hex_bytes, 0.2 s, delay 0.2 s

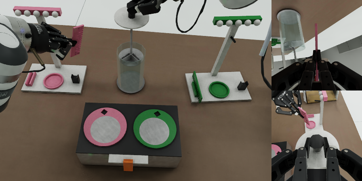R -2 382 569, -80 58 13, 18 1 98, 30. L -189 486 537, 50 63 60, -61 -25 76, 5. Camera 733, 1 81 59, 100 -1 0

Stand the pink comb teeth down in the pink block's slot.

7228018A080D809804FFD91D8A979E7C88B78D0FFF
